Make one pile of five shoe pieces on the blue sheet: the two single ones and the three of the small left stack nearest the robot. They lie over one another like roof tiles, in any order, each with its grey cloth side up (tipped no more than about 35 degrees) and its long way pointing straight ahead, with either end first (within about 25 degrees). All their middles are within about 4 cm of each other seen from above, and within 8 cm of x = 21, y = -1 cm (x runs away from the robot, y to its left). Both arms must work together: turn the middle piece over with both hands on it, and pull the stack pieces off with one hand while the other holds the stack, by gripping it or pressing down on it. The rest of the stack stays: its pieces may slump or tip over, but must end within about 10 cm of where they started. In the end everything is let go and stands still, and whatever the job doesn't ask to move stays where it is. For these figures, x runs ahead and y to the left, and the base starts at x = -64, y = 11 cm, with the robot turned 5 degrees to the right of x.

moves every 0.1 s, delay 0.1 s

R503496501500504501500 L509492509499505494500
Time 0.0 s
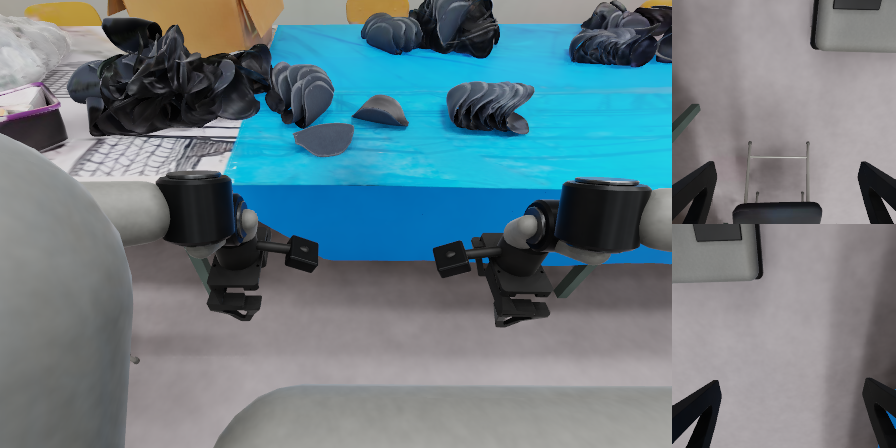C546 R562616318501600499502501600089e616527265 L466615320497600500502500400089e414526266

R506494499500507503500 L520483520499510487500
R506495501501506502500 L514485518500507490500
R507496499501506502494 L513488514498507491500
R507493499501508503494e499485493 L520486515496510487500e503494506
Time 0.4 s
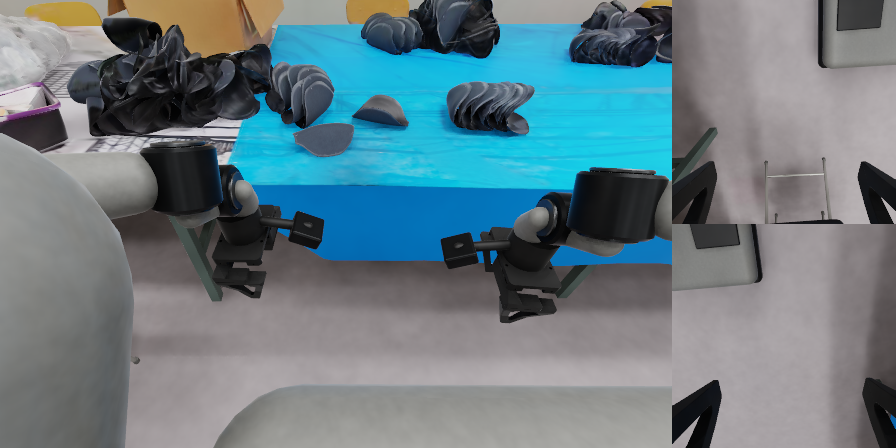C546 R563613319497600499509501600087e616524263 L472610325511599497490498401089e414524266

R507494501501506502500e497484495 L514487516499507490500e504494505
R508493504502506501500 L516483518500507490500
R507490505503507502500 L523481520499511486500
R506494501501506502500 L516486517499507490500
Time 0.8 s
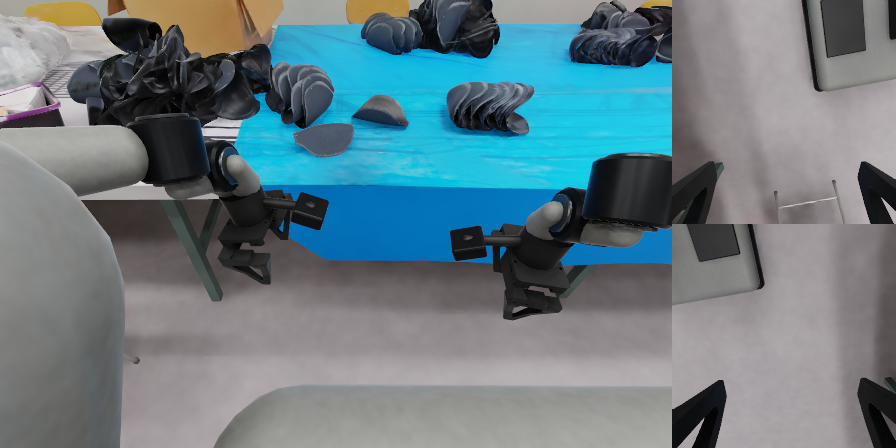C546 R566611319494600500518501598083e616520261 L478603333526596492477499403089e415524268

R507494501501506502494 L517487514498507490500
R506492501501508503494e497487493 L523485515497511486500
R506494502501506502500e496487495 L517487515499508489500
R507492504502506501500 L517488513495503489500
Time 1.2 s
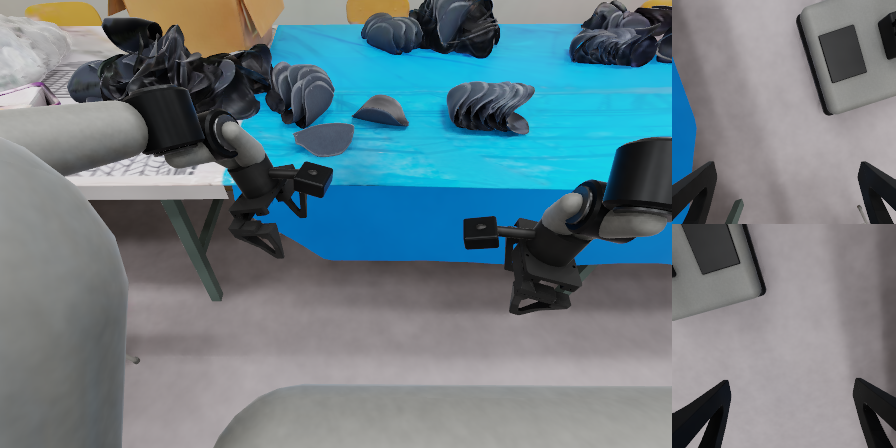C546 R569608318491600501528502596077e616517258 L484598340538592488467501405089e417528273

R506490505503507502500 L521486514489501486500
R508490502502509503494 L519487516486497487500
R511489504502509503494 L516489510484494490500
R509489503502509503494 L512494505483491493500
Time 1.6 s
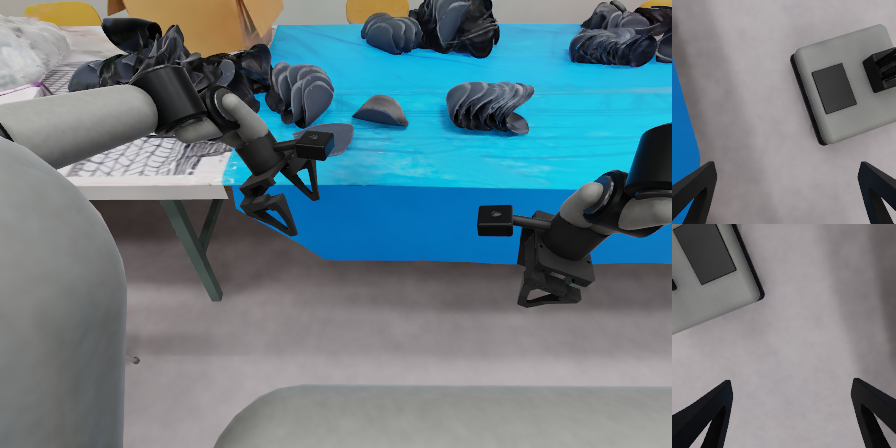C546 R571605319488599504537501593071e615514255 L489594344552581473470488405089e419532279

R509489503502510503500 L509495505484489495500
R510489503502510503495 L508496504484489495500
R511490503502510503500e496488489 L507495504484488495500
R511490504502509503495e495489489 L506496503483488496500
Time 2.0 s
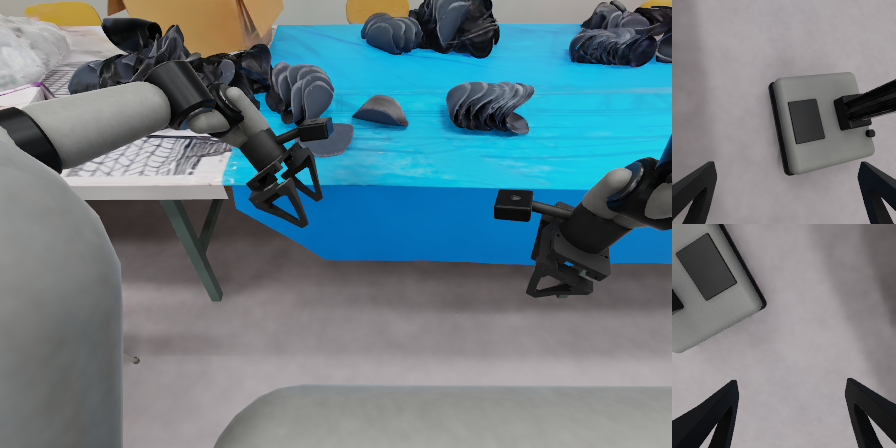C546 R574601319484598507549501587065e615511251 L491593345561571465484468407089e422535283

R510488505502509503500 L505497502483488497500
R507487506503509503500 L506497502484488497500
R511489504502510503500 L505496502484488497500e507498507
R512489504502510503494 L504497502484488498500e507497507
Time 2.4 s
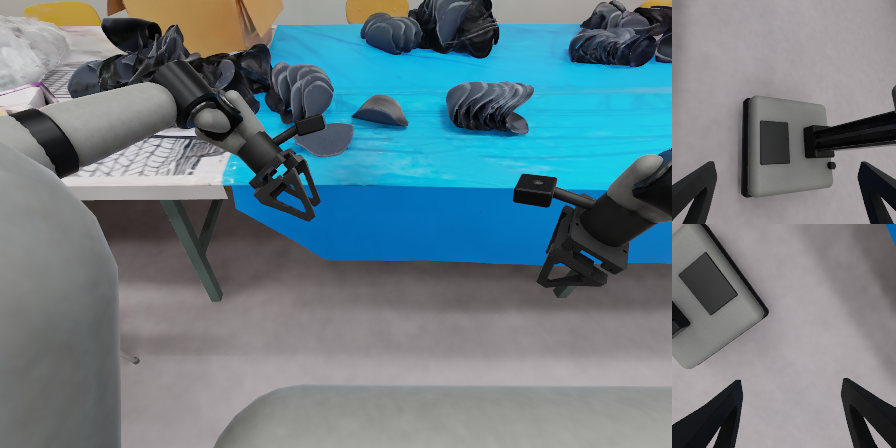C546 R577597320480597511559503581062e614507247 L492592346570560462499447415089e424536286

R512489504503510503494 L503496502484488499500
R510489503503510503494 L505498500484488498500
R511489504502510503500 L504499500484488498500
R511488505502509502495 L504499501484488498500
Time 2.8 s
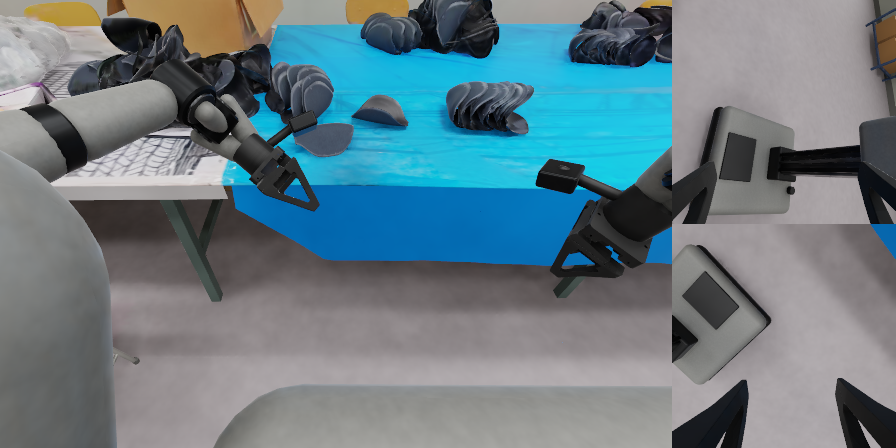C546 R581593321478596515569504572054e614506243 L492591345577550461511429431089e427536288

R511489504502509502500 L503500502484488499500
R511489502502510503495 L504501501484488499500
R512489503502511503500 L504499502484487498500
R512489504502510502495 L503499502484487498500
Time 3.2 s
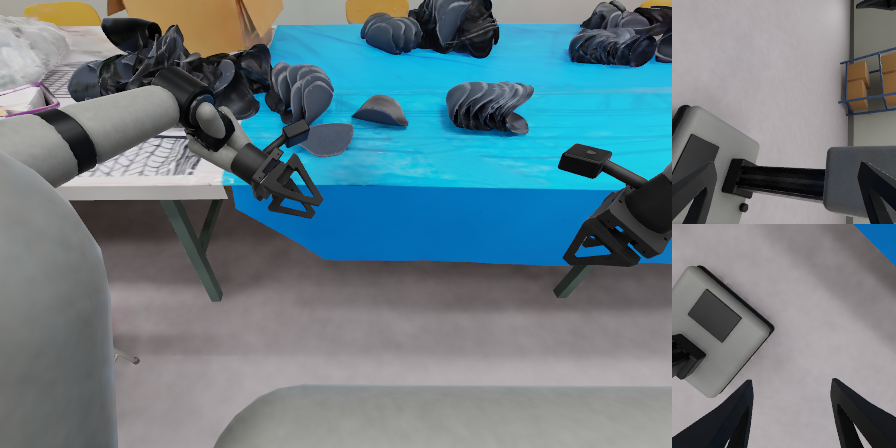C546 R584588322476595520578506563047e613504239 L493592345584540465521415452089e428538289

R511489504502509502500 L502500502484488499500
R508493502501506502500 L503500501491493499500
R508494502501506501500 L504499502492494499500
R507494501501506502500 L503499502490492499500
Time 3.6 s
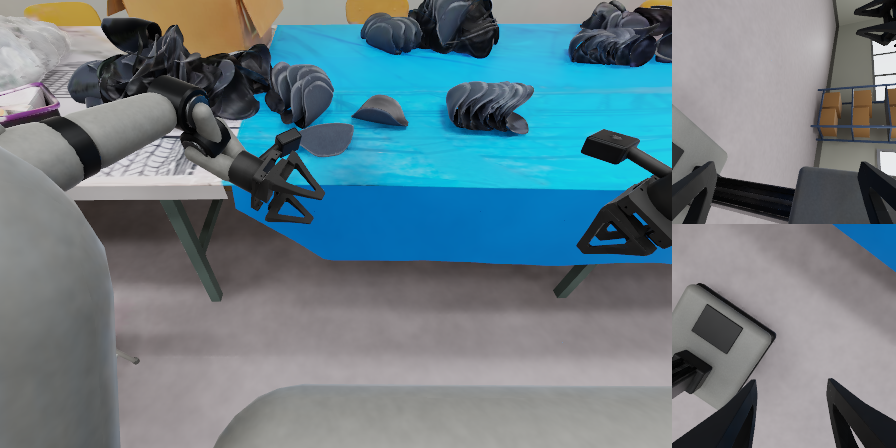C546 R586585322475594524583508556044e613503237 L493592346589535469526408470089e429540290

R508493502501506501500 L502499501490492499500
R507495502501505500500 L502500500494495499500e502496501
R504496502501504500494 L502499501496496499500e503494502
R505496501500504501494 L502499502496496499500
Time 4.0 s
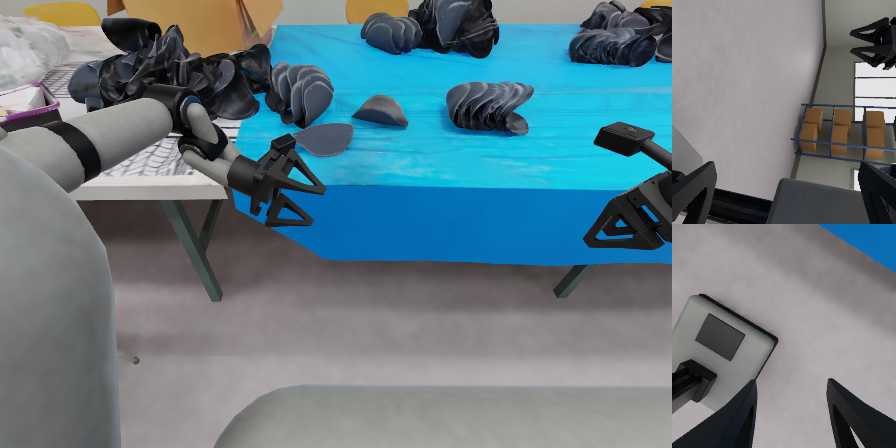C546 R588583323474593527586509551041e612503236 L493593345591531474527405483089e429540291

R506496501500504501500 L502498503495496499500
R507496500501504501500 L502499502494495499500
R506496500500505501500 L503499500493495499500
R505497500500504500500 L502499500495497500500e504493502
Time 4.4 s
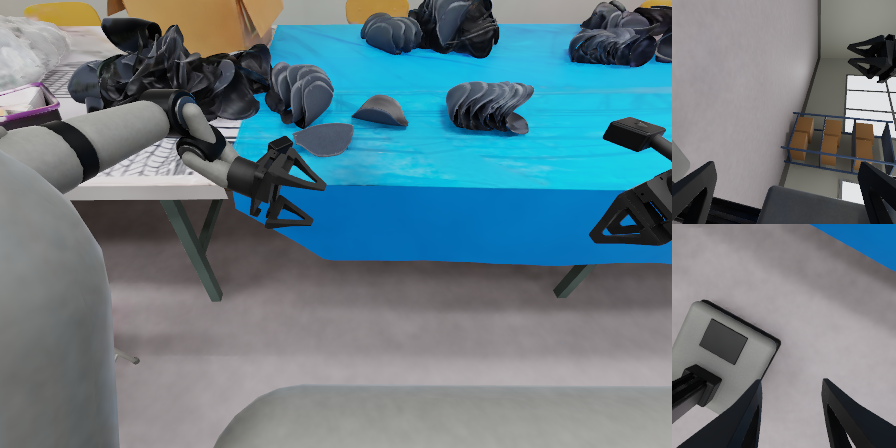C546 R589582323474592528588511547037e612502235 L493591347594528478526404491089e430539291

R503499501 L500502499e504493502
L502498501
L504494504502500498500
L504495503
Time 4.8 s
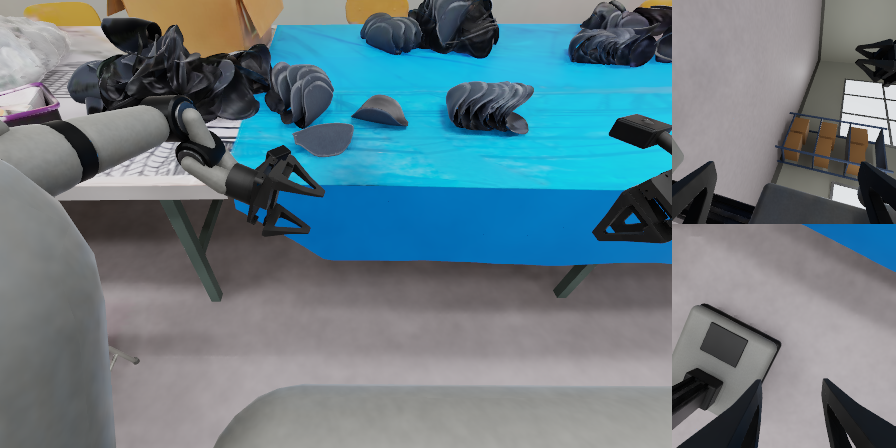C546 R590581324474592529588511546037e612502235 L492594345593530477530405495089e430538291

L504496503
L503496502
L502498501
hold
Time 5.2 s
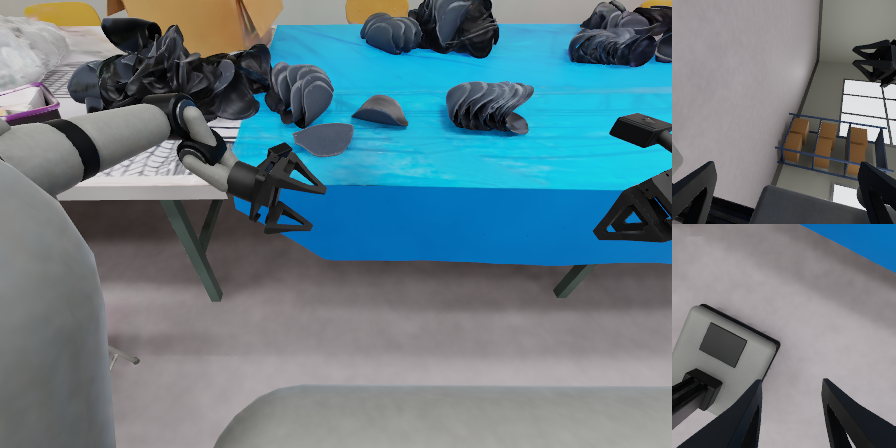C546 R590581324475592529588510546037e612502235 L493593346593529478529404494089e431538291

B504497503
B508494507
B511491511
B514488512
B515487513
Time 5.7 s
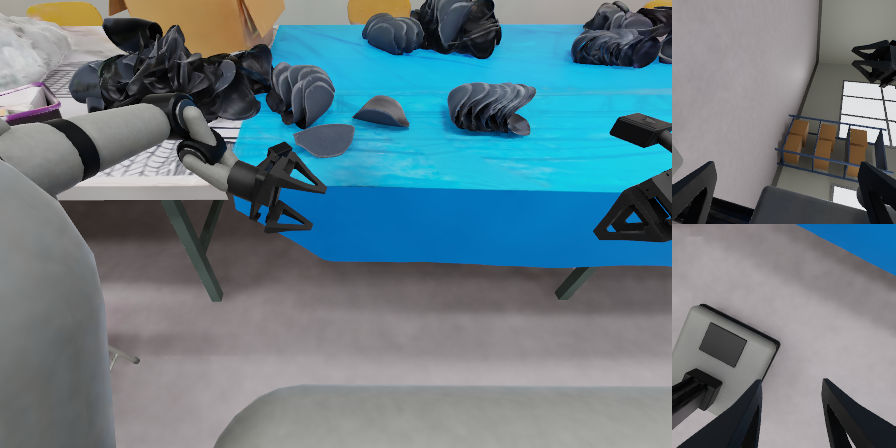C547 R592582325475592529589510545037e613503235 L495594348593529477528404493089e432539294

B515487513
B515487513
B515487513
B515488513
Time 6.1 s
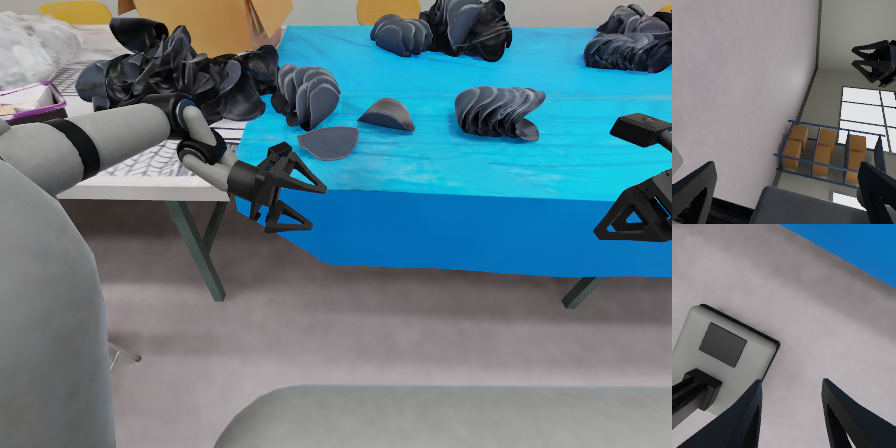C546 R592583327475592529588510546037e614504238 L494595349593529478528404494089e432539294

B515488513
B515488513
B515487513
B515487513
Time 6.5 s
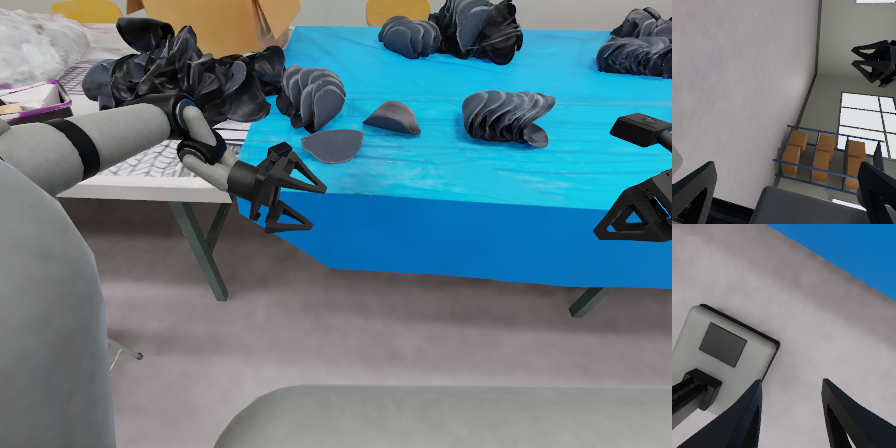C546 R590583326475592529589510545037e612504237 L493595349593529478528404494089e431540294

B515487513
B515487513
B515487513
B515487513
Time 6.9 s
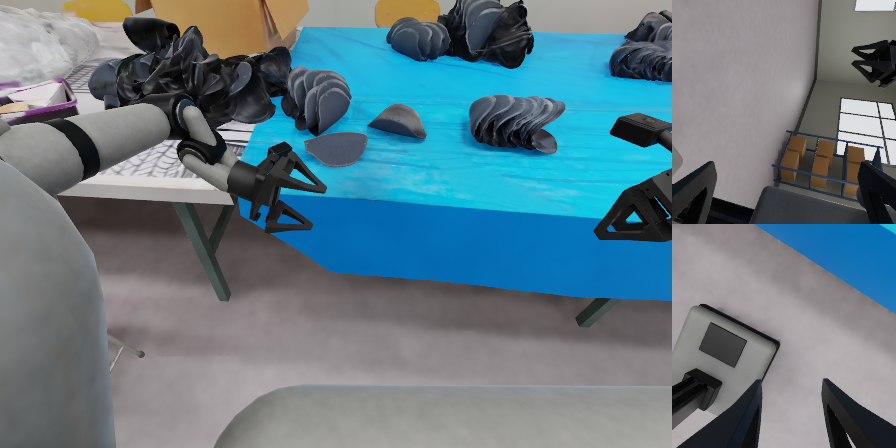C546 R591580333474592529588510546037e614501244 L494592354593529479529404494089e432537298

B515487513
B515487513
B515487513
B515487513
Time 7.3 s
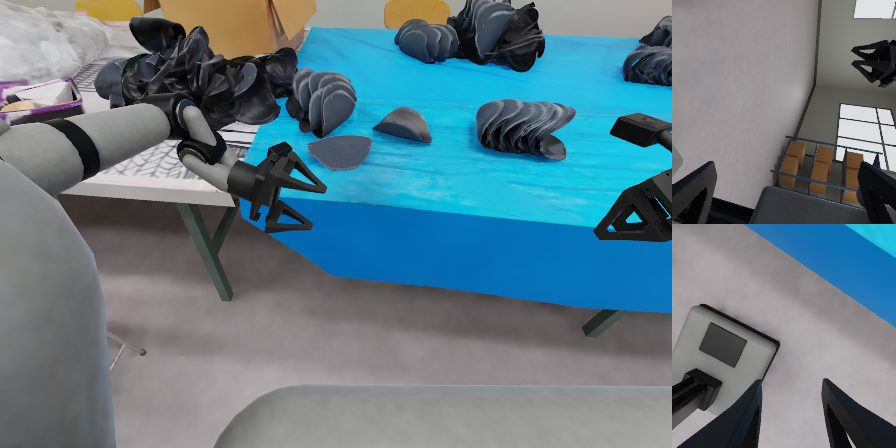C547 R591585325475592529589510545037e612506236 L494597348593529478528404494089e431542293

B515487513
B515488513
B515488513
B515488513
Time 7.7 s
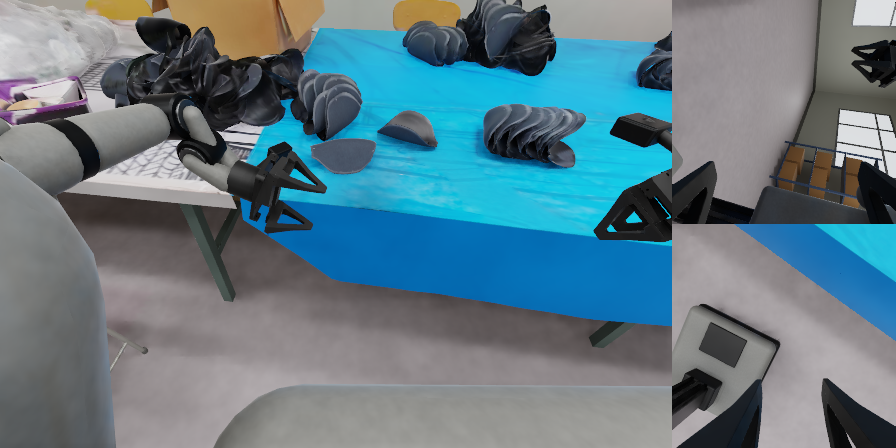C546 R590581326475592529588510546037e613502237 L493593347593529478528404494089e431538293

B515487513
B515487513
B515487513
B515487513
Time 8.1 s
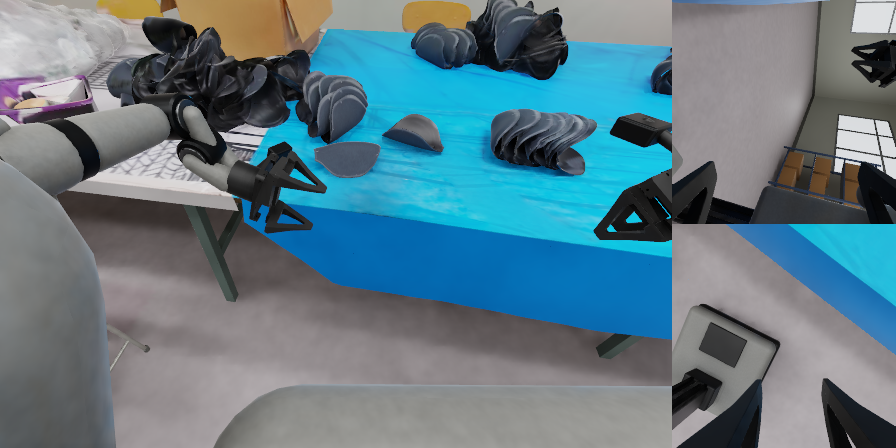C546 R592581326475592529588510546037e614502237 L495593349593529478528404494089e432538294

B515487513
B515487513
B515487513
B515487514
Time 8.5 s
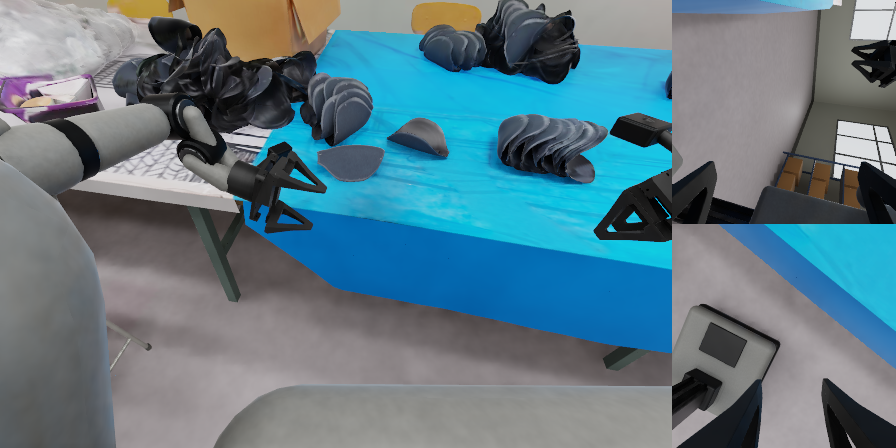C546 R591582327474592529588510546037e613503238 L493594348593529479528404494089e431539293

B515487513
B515487513
B515487513
B515487513
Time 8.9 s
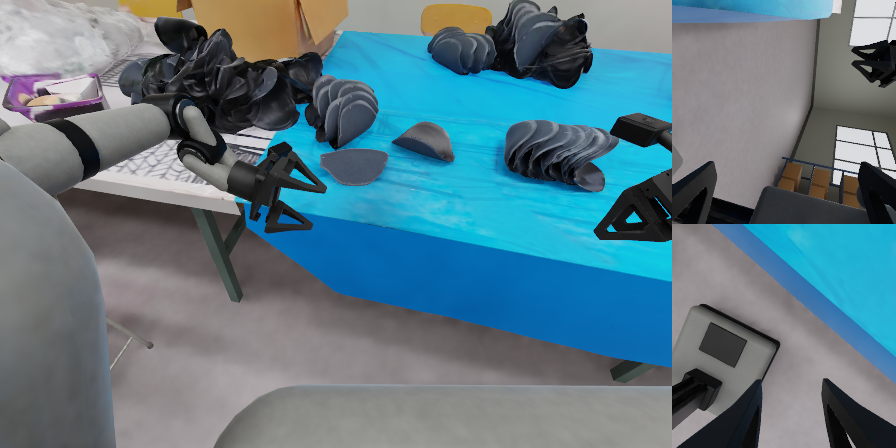C547 R592588323475592529588510546037e614509234 L495599345593529479528404494089e432544290

B514487513
B514487513
B514487513
B515487513
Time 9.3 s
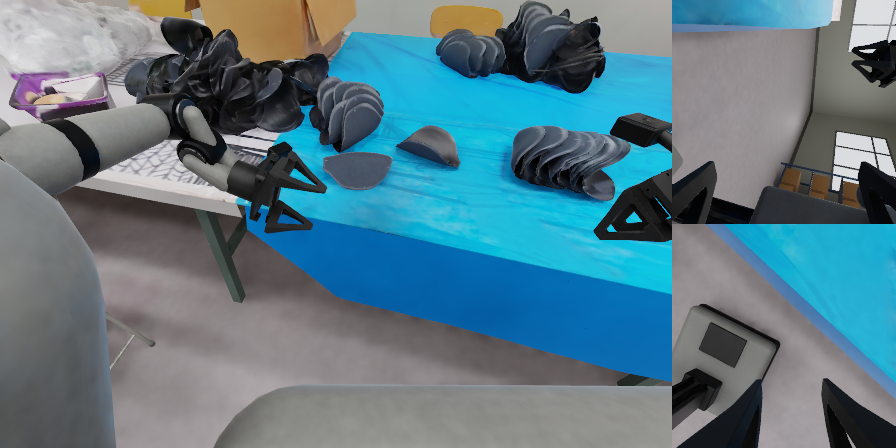C547 R590582327475592529588510546037e612503238 L493593349593529478528404494089e430538294

B515487513
B515487513
B515487513
B515487513
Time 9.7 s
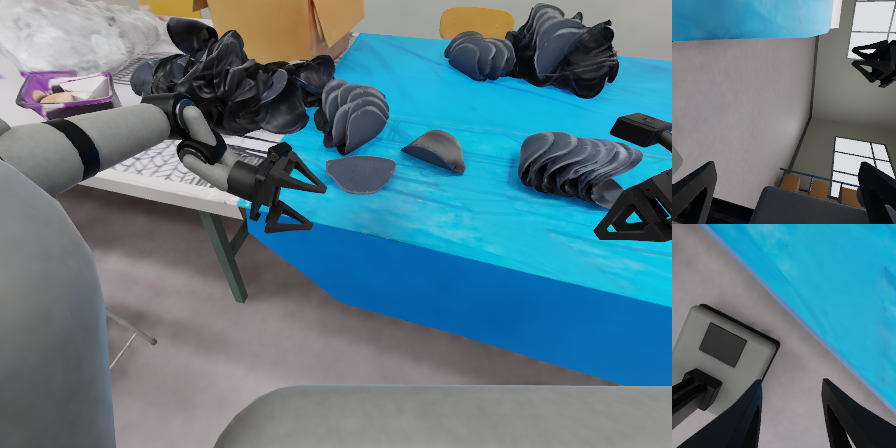C546 R590581328475592529588510546037e612503239 L493593349593529478528404494089e430538294

B515487513
B515487513
B515487513
B515487513
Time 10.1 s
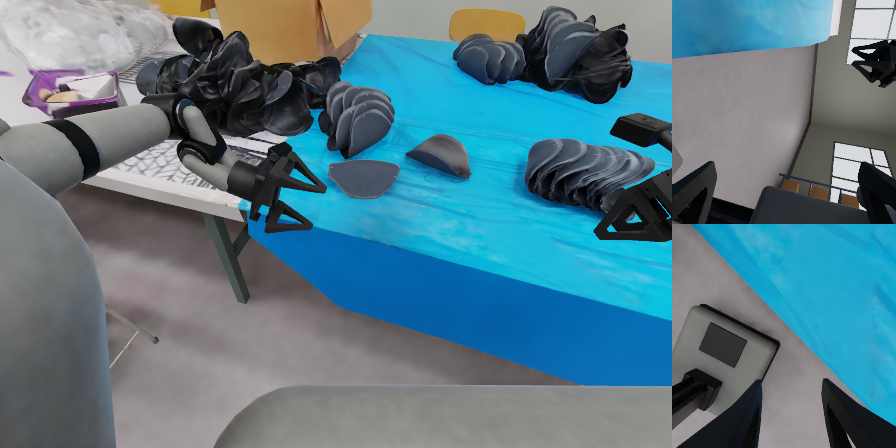C546 R592581327475592529589510545037e613503238 L495593350593529478528404494089e432538295

B515487513
B515487513
B514487513
B514487513
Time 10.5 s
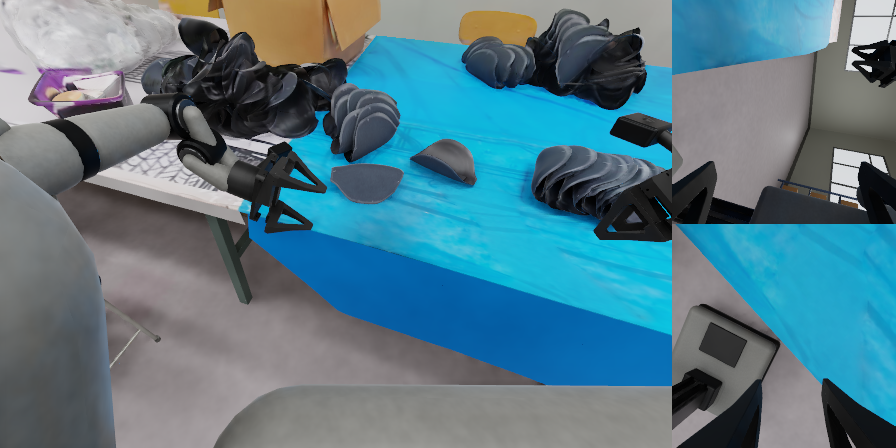C546 R590581327475592529588510546037e613502238 L493593349593529478528404494089e431538294

B514487513
B515487513
B515487513
B515487513
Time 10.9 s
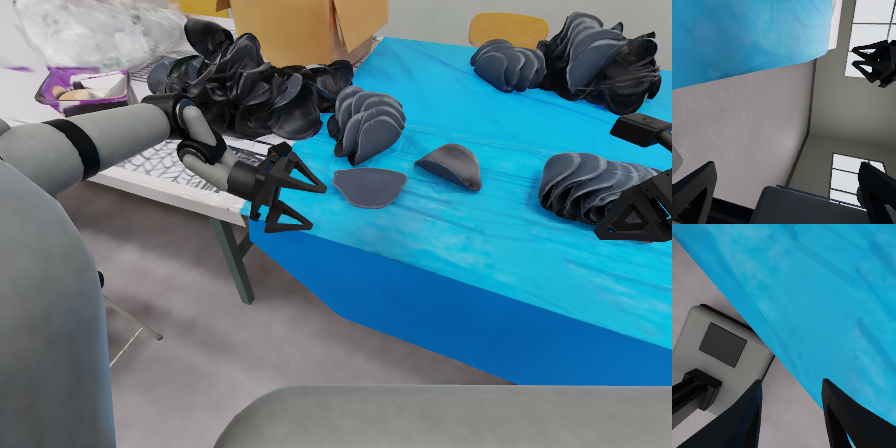C546 R589586323474592529588510546037e611507234 L491598345593529479528404494089e429543289

B515487513
B515487513
B515487513
B514487513
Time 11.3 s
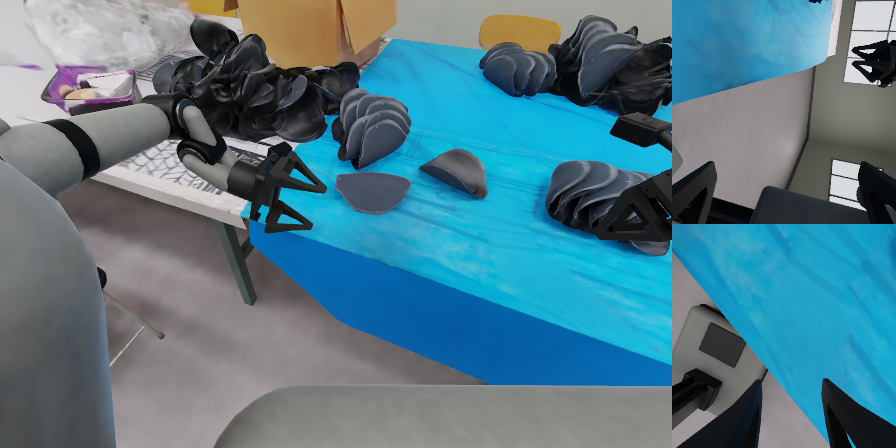C547 R589583326475592529588510546037e611504237 L492595348593529478528404494089e430540293

B514487513
B514487513
B515487513
B515487513
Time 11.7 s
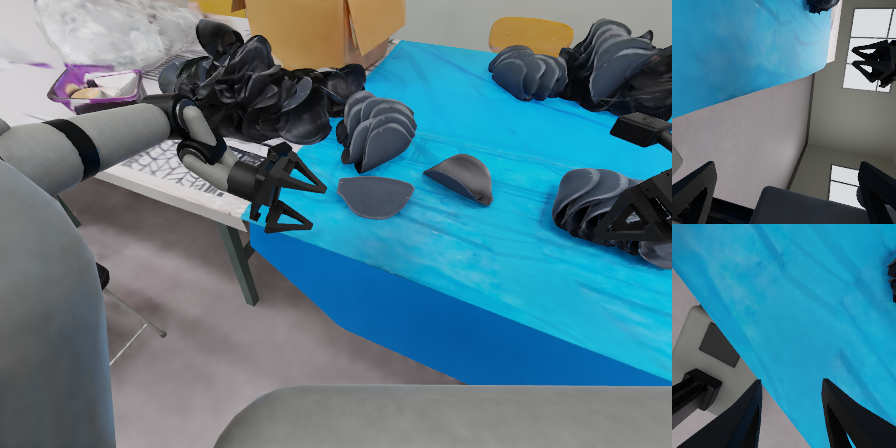C546 R591584324475592529588510546037e613505235 L494596345593529478528404494089e432541291

B515487513
B515487513
B514487513
B514487513
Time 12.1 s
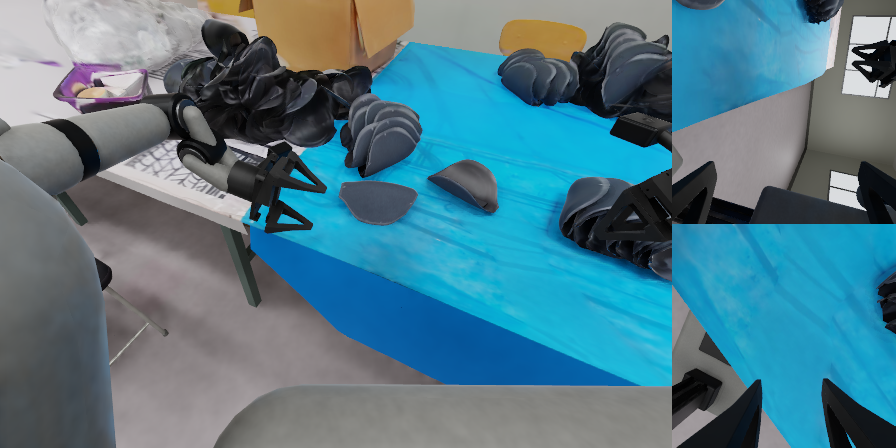C546 R590580326475592529589510545037e611502236 L493592349593529477528404493089e430537295

B514487513
B514487513
B515487513
B515487513
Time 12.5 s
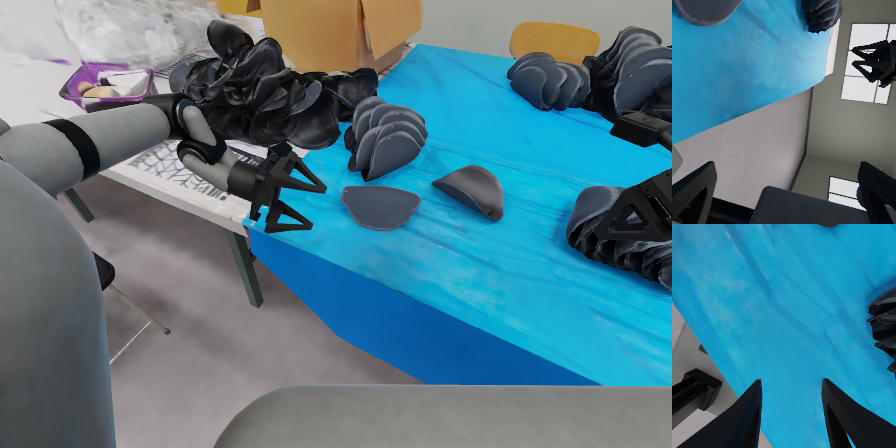C546 R593582327475592529588510546037e615503238 L496594349593529478528404494089e433538294

B515487513
B515487513
B514487513
B514487513
